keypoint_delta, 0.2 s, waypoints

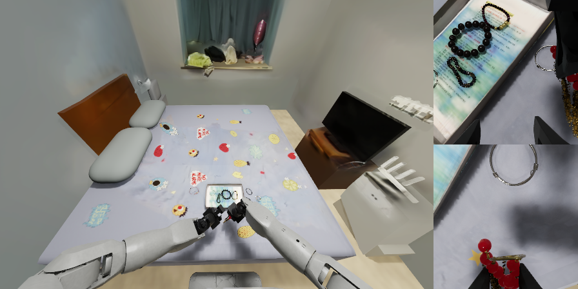R 95 935 285, -27 96 5, 60 21 -77, 22. L 10 901 292, 47 69 55, 62 19 -76, 40. Base. Camera 1041, 0 70 71, 100 0 0

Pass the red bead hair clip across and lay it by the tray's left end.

R503496509514505482488496516 L501505455519485500515483508 B500500500
